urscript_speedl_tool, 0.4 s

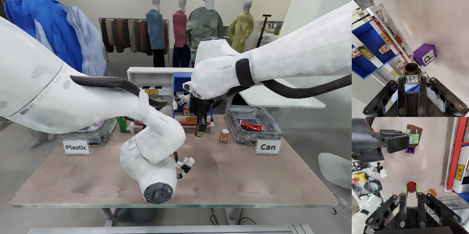R 107 398 493, 0 100 0, 5 0 100, 27. L -44 479 513, -3 37 93, -46 82 -34, 39. Camera 561, 1 55 83, 100 -2 0

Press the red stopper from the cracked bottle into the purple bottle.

speedl(in_tool([0.000, 0.000, 0.000, 0.00, 0.00, 0.00]), a=5) # right
rq_move(255) # right
speedl(in_tool([0.009, -0.010, 0.000, 0.01, 0.01, 0.54]), a=5) # left
rq_move(255) # left
